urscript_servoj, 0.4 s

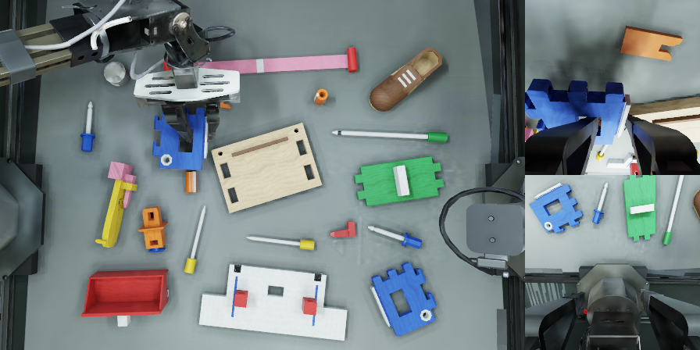R joints 0 -38 39 0 95 1, -1 -330 208, -1 -11 -99, 100 0 -1, 63. L joints 36 27 7 -26 74 -47, 137 104 41, -50 -3 -87, 5 -100 0, 24. Camera 24 -4 714, 7 0 -100, 0 -100 -1
servoj([-0.0073, -0.6638, 0.6724, 0.0080, 1.6494, 0.0108]) # right
rq_move(0) # right
servoj([0.6247, 0.4731, 0.1207, -0.4547, 1.2964, -0.8175]) # left
rq_move(160) # left

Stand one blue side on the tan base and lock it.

servoj([0.6253, 0.4626, 0.1187, -0.4620, 1.2991, -0.8237]) # left
rq_move(255) # left
